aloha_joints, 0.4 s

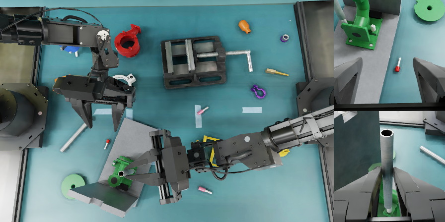R joints 19 21 22 19 -27 -14, -160 96 152, -15 95 -26, 99 16 0, 11. L joints 19 7 28 -43 85 132, -50 168 132, -76 11 -64, 14 99 1, 57. Camera -142 2 673, 23 2 -97, -1 -100 -2
[0.335, 0.122, 0.492, -0.746, 1.483, 2.305, 0.74, 0.327, 0.361, 0.376, 0.332, -0.471, -0.252, 0.15]

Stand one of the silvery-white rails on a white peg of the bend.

[0.335, 0.122, 0.492, -0.746, 1.483, 2.305, 0.75, 0.325, 0.366, 0.375, 0.336, -0.470, -0.256, 0.00]
